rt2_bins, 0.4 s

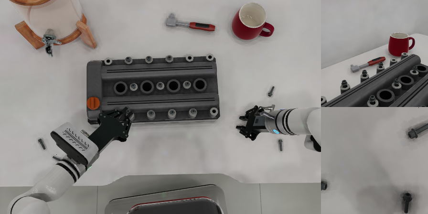R 277 -229 41, 16 30 -94, -90 44 -1, 22. L 321 83 121, 63 -62 -47, -70 -71 -1, 12. Camera 160 12 972, 20 -2 -98, -10 -99 0

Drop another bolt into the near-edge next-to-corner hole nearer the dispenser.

0 128 129 128 128 128 129 161 127 127 127 128 129 128 255
